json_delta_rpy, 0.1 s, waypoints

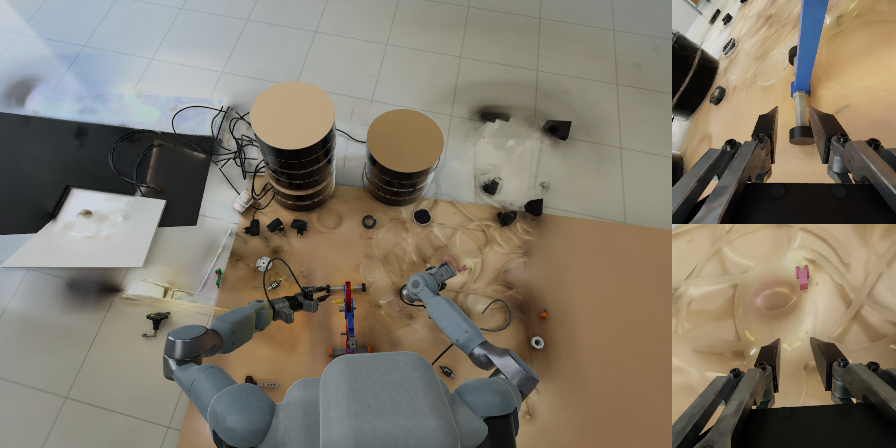R 452 -371 73, 33 -46 -82, -89 -44 -11, 30. L 413 69 71, 35 -80 -48, -80 0 -60, 29. Camera 66 52 1517, 40 -2 -92, -5 -100 0

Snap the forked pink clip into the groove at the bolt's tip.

{"right": {"position": {"x": 15.0, "y": -42.2, "z": -12.8}, "rotation": {"roll": -7.1, "pitch": 0.7, "yaw": -0.5}}, "left": {"position": {"x": 0.1, "y": 0.7, "z": -0.3}, "rotation": {"roll": -0.1, "pitch": 0.2, "yaw": -0.3}, "grip": 0.29}}
